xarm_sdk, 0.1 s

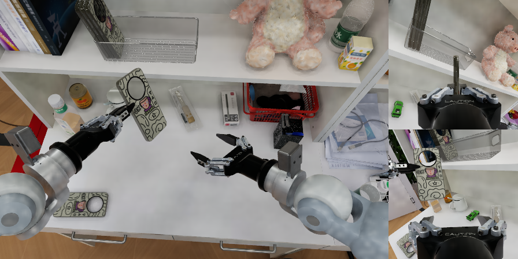R 476 -18 295, 53 75 -39, 71 -64 -28, 92. L 512 157 386, 86 -44 -28, -24 -81 54, 10. Camera 170 -18 922, 48 4 -88, 8 -100 0
right.set_servo_cartesian([476.1, -18.3, 295.3, -144.6, -61.1, 16.0])
right.set_gripper_position(770)
left.set_servo_cartesian([512.1, 156.6, 385.5, 117.5, -52.8, 40.4])
left.set_gripper_position(87)

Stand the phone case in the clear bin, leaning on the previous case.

right.set_servo_cartesian([477.0, -25.8, 287.6, -141.7, -65.6, 14.3])
right.set_gripper_position(420)
left.set_servo_cartesian([516.6, 160.1, 416.0, 117.0, -57.6, 44.4])
left.set_gripper_position(0)
